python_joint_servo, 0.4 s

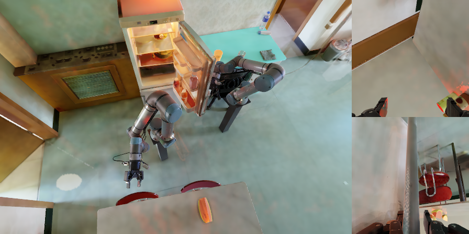R joints 103 -113 140 -77 -42 -137, 68 -91 179, -59 64 -50, -74 -67 1, 33. L joints 192 -97 147 -209 -39 -74, -413 766 318, -88 41 -22, -6 -57 -82, 88. Camera -668 588 1579, 42 -20 -88, -43 -90 0
right.servo_j([1.803, -1.969, 2.439, -1.343, -0.724, -2.395])
right.gripper.move(0.033)
left.servo_j([3.353, -1.685, 2.562, -3.639, -0.685, -1.286])
left.gripper.move(0.088)

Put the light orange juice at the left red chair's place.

left.servo_j([3.158, -1.778, 2.596, -3.589, -0.523, -1.274])
